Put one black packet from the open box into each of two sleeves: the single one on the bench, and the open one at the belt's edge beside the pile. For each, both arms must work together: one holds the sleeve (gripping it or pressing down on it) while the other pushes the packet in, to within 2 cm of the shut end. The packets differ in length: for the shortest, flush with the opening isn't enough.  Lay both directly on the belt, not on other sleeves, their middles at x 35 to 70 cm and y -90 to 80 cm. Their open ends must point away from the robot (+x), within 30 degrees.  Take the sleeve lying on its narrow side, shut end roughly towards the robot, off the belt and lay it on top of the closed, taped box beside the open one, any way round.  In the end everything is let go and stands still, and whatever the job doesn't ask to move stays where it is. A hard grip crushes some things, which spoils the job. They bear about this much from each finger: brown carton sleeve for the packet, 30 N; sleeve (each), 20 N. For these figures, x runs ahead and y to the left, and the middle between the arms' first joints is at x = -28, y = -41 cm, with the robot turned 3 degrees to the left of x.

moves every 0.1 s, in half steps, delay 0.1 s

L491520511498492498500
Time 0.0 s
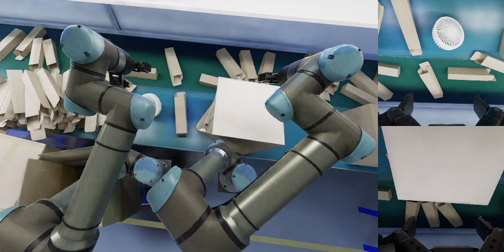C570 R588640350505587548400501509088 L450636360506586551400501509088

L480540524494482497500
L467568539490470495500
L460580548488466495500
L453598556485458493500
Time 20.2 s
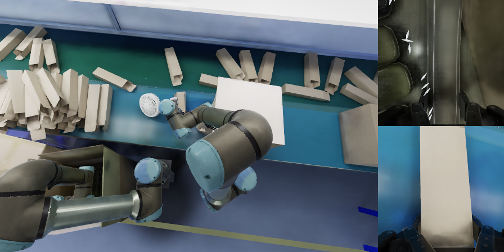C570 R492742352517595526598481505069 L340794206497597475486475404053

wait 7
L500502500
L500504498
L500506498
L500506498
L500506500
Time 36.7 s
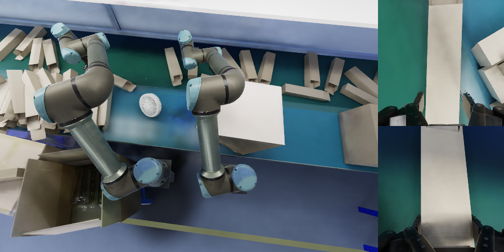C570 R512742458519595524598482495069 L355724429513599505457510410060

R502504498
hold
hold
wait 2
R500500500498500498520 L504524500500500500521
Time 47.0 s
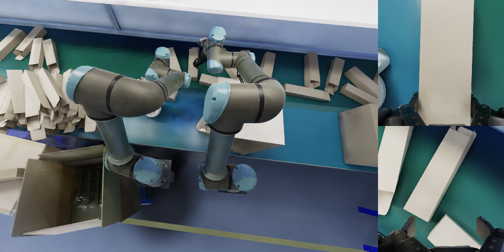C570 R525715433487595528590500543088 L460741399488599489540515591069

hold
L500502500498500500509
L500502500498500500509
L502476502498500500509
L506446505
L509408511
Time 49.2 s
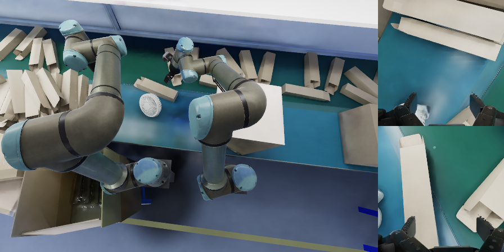C570 R473718409467594511554509584088 L393694382506599489462512592078

R463530447493476507500 L438486369495444494500
R481518469496486502500 L442488366495444494500
R493508485498494502500 L442486366495446494500
L442488366495446494500
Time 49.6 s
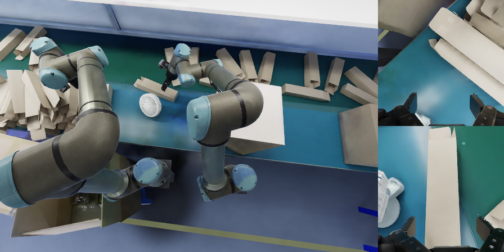C570 R466724399463593501540515590088 L382692357514599490433517572078

L440488369495446494500
L442488368495444494500
L442490366495444494500
L446496364495446494500
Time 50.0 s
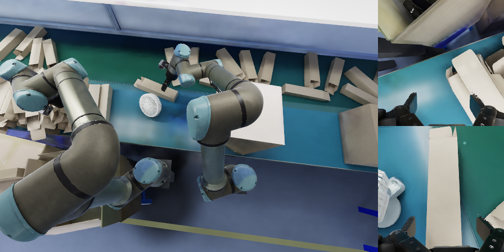C570 R466724398463593500540516590088 L370690330521598494411522540078

L450502364497448492500
L456510363499452494500
L460516363501454494500
L466526362502458496500
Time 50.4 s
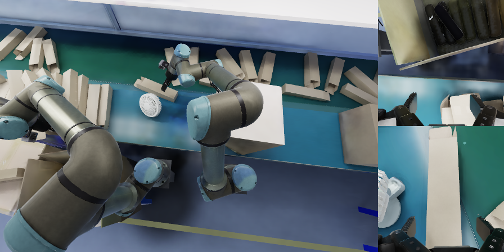C570 R466724398463593500540516590088 L361690308526597499404526512078

L468532364503458494500
L474542366506462495500
L478546365508464495500
L484552365508468495500
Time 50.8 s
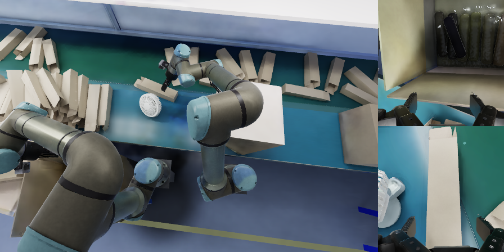C570 R466724398463593501540516590088 L355697280528596510406529485078

L484554367508468495500
L485558369508468495500
L487560371508468495500
L496582386508472495500
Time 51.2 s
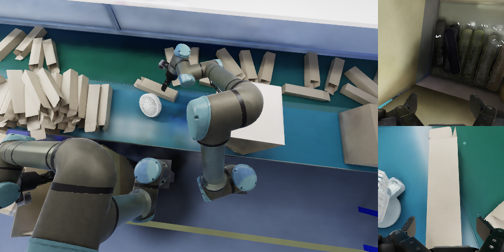C570 R466724398463593501540516590088 L352707255528594520411533467078

L504600403506476497500
L519624440504482498500
L527632468504488498500
L536638499502494498500
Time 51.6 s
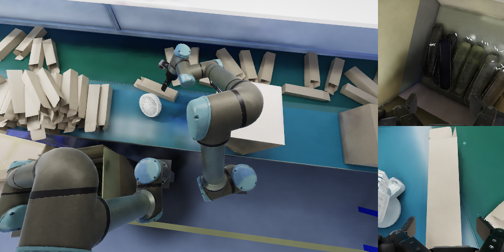C570 R466724398463593501540516590088 L353726239526593527418536456078

L537636511
L536622517
L531608515
L525582512
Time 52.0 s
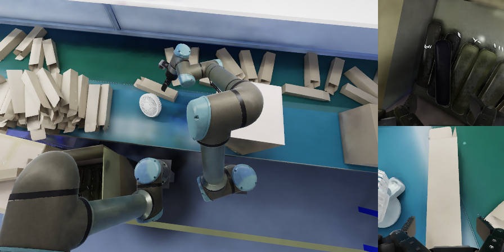C570 R466724398463593501540516590088 L360750241526592528419536455078

L521566510
L511534507
L504514504
hold
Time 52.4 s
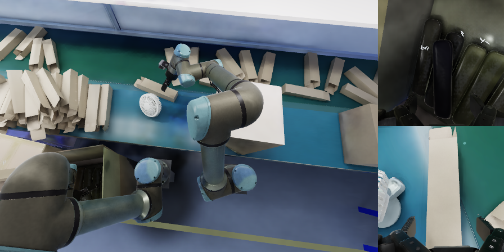C570 R466724398463593501540516590088 L363761242526592528419536455078

hold
hold
R492516501500500498493 L508526505500500500485
R486534501500500498493 L517552509500498502485
R480552500500500498494 L527586516500496502486
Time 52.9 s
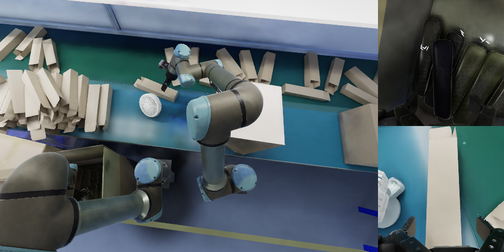C570 R466725399463593501540515590085 L363763243526593528419536455071

R480556498 L532596517
R478558496 L530594522
R478556498 L524580522
R480550498 L518566521
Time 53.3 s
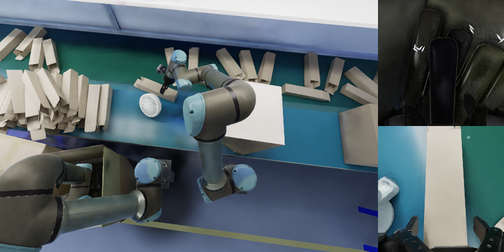C570 R462734399463593501540515590081 L368778245524593529419536453063

R482544500 L518560519
R490526499 L511534511
R496514500 L505514506
R500500500 L500500500
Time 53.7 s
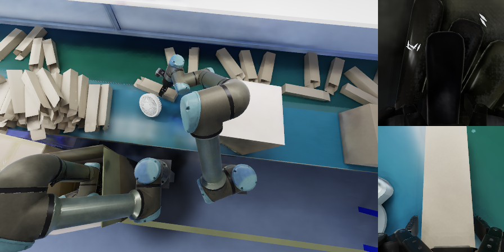C570 R459741398464593501540515590081 L371788248524593529419535453064

L500500500
hold
hold
hold
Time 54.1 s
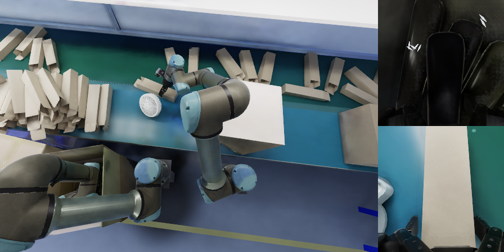C570 R459741398464593501540515590081 L371788248524593529419536453064

hold
R500500500500500500487 L500500500500500502460
R500500500500500500487 L500500500500500502460
R500500500500500500488 L500500500500500500460
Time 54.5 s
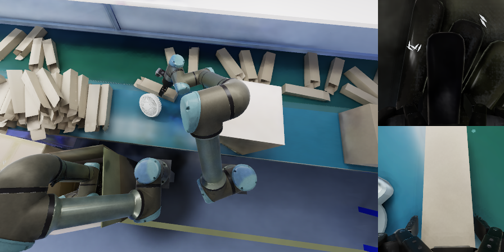C570 R459741398464593501540515590075 L371788248524593529419535453055

L500500500500500500460
L500500500500500500460
L500500500500500500460
hold
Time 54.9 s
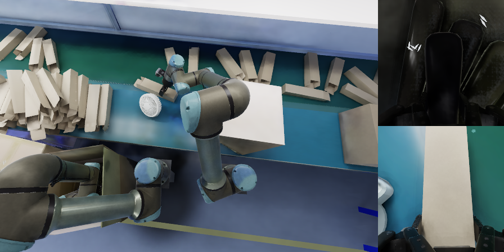C570 R459741398464593501540515590069 L371788248524593529419535453047

hold
hold
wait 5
L496474496
L494446495
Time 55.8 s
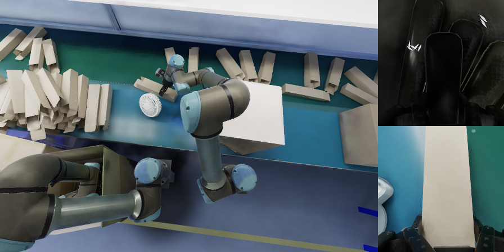C570 R459741398464593501540515590069 L371787248524593529419536453047

L483410489
L475396488
L462376483
L458368482
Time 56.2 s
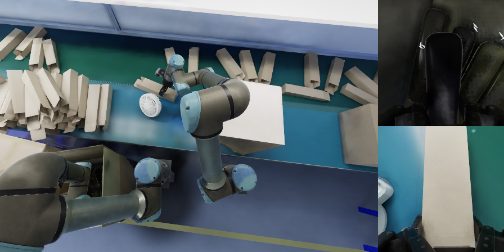C570 R459741398464593501540515590069 L368772247525593529419536453047

L456360482
L458360482
L458358482
L456358482
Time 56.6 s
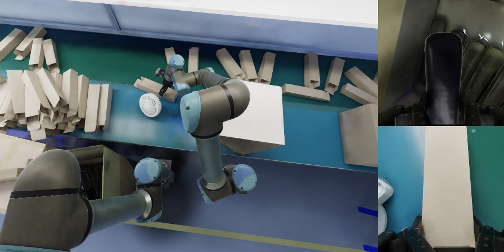C570 R459741398464593501540515590069 L360746243525593529419536453047

L457360496
L459362510
L461368539498498500490
L463372561
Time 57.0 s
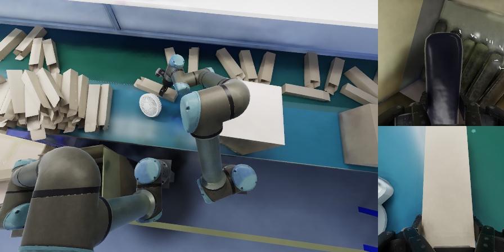C570 R459741398464593501540515590069 L353721243524593529419536453047

L467386587496498500490
L470394599
L480412616496496500490
L489424623
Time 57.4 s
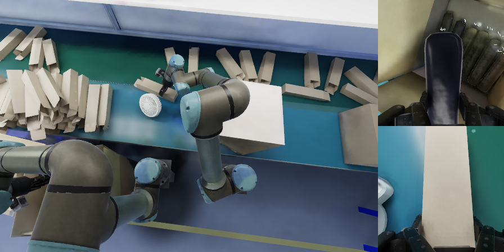C570 R459741398464593501540515590069 L347700259524593527420535451047

L504448636498492500490
L510462642500490500490
L523484645500486502490
L528498644502486502490
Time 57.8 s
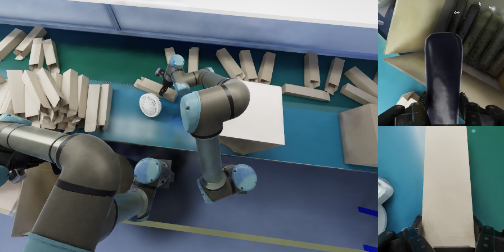C570 R459741398464593501540515590069 L347691283522594527422534447047

L532506644502484502490
L532506644502484502490
L532504644502486502490
L532506644502486502490
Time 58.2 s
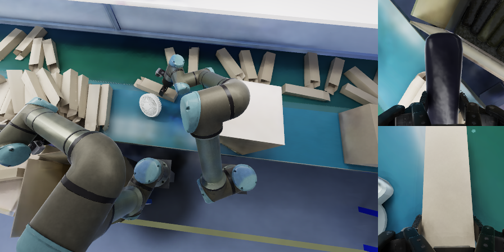C570 R459741398464593501540515590069 L352691310518594530428533440047

L533506646502486502490
L532508644502484502490
L532508644502486502490
L532508644502486502490
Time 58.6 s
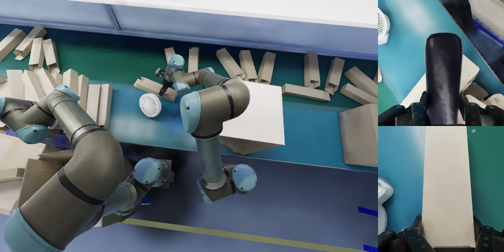C570 R459741398464593501540515590069 L358692337514593533433533434047

L532510644502486502490
L532510644502484502490
L534516642502484502490
L536522643504486504490
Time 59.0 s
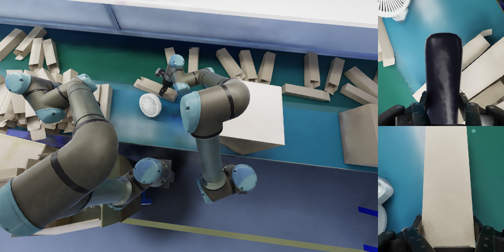C570 R459741398464593501540515590069 L363694359510593535438534429047

L538532639504486504490
L540538637505484506490
L544548633505484506490
L545554631507484507490
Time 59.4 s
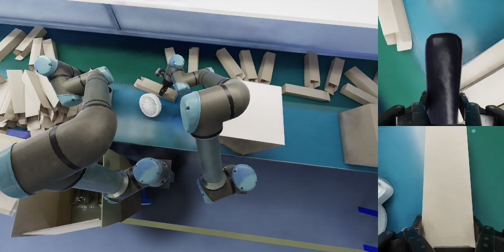C570 R459741398464593501540515590069 L371700388503592539445534423047

L547564624507484507490
L549568622509484509490
L548572616507486509490
L546570610507486509490
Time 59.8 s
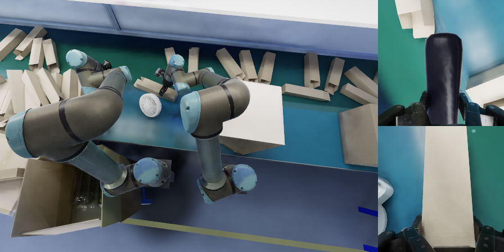C570 R459741398464593501540515590069 L380711411494590543451535420047

L542566587505488506490
L540564567505490506490
L535560537504494504490
L532560523
